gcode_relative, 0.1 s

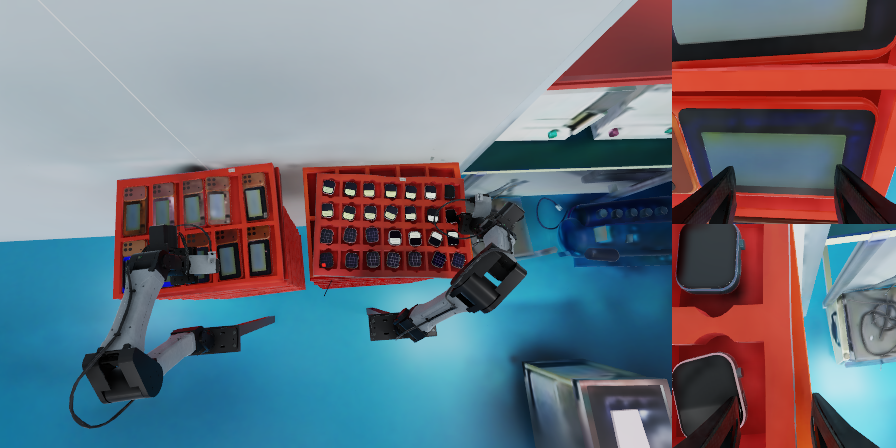R 335 -571 -18, 49 5 -87, -9 -99 -11, 45. L 227 322 68, 7 1 -100, -100 -4 -7, 59. Camera 100 -109 1063, 22 -1 -97, -7 -100 0

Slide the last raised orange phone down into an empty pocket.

T1 G91 G1 X0.0 Y0.0 Z0.0 A0.0 B0.0 C0.0 S44.2
T2 G91 G1 X-0.1 Y0.0 Z0.3 A-0.3 B0.0 C0.0 S58.1
